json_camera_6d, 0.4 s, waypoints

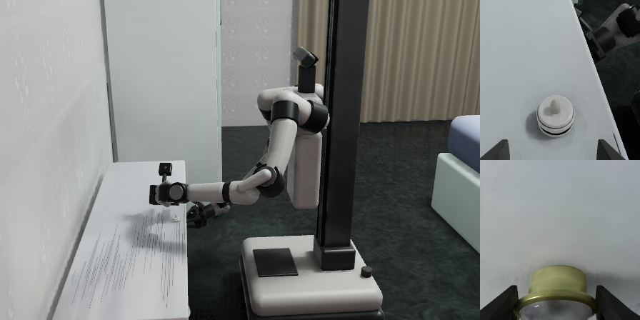R -233 261 2241, -87 37 -33, -7 57 82, 43. L -251 128 1910, 5 12 99, 100 2 -5, 48. Base. Camera 826, 0 -94 -34
{"right": {"position": [-0.233, 0.261, 2.241], "rotation": [-0.493, -0.734, 0.467, -0.069, 0.569, 0.820], "gripper": 0.043}, "left": {"position": [-0.251, 0.128, 1.910], "rotation": [0.026, -0.993, 0.119, 0.998, 0.020, -0.052], "gripper": 0.048}, "base": [0.000, 0.000, 0.000]}

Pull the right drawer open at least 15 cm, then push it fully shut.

{"right": {"position": [-0.118, 0.257, 2.253], "rotation": [-0.492, -0.736, 0.465, -0.069, 0.566, 0.822], "gripper": 0.037}, "left": {"position": [-0.251, 0.129, 1.910], "rotation": [0.025, -0.993, 0.119, 0.998, 0.019, -0.052], "gripper": 0.049}, "base": [0.000, 0.000, 0.001]}
